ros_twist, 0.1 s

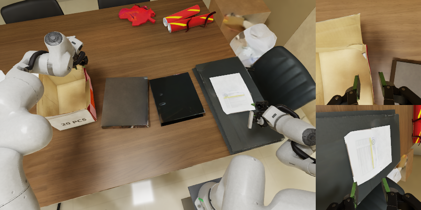R 358 -665 174, 70 -5 -71, 71 -5 71, 50. L 845 231 227, 37 3 -93, 7 -100 0, 41. Camera 53 -45 1070, 45 -11 -88, -24 -97 0

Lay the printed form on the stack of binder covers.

finished: true
